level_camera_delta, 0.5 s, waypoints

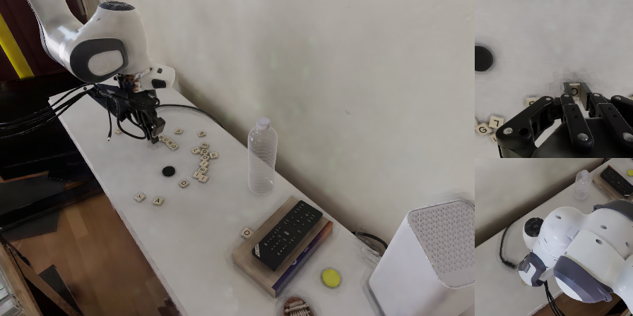R -249 552 647, -1 100 0, -73 -1 69, 18. Camera 575, -2 70 71, 100 3 0

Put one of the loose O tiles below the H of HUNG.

R502509502500499500482
